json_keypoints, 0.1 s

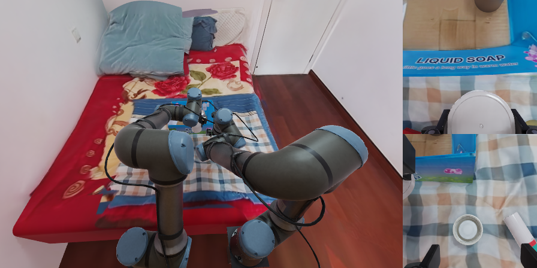R 562 -152 187, 41 -1 -91, -2 -100 0, 88. L 669 -20 171, 21 0 -98, -2 -100 -1, 65. Camera -95 -42 987, 65 -1 -76, -5 -100 -3
{"right": {"points": [512.6, -150.4, 296.7, 562.8, -97.8, 187.1, 561.1, -205.3, 187.5]}, "left": {"points": [643.3, -19.8, 288.1, 668.1, -62.3, 170.6, 669.7, 23.0, 171.1]}}

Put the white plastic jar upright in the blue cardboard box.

{"right": {"points": [532.6, -135.4, 263.7, 581.3, -82.8, 153.4, 580.2, -190.4, 154.1]}, "left": {"points": [673.1, -2.5, 333.6, 700.0, -26.2, 216.9, 700.8, 19.4, 216.7]}}
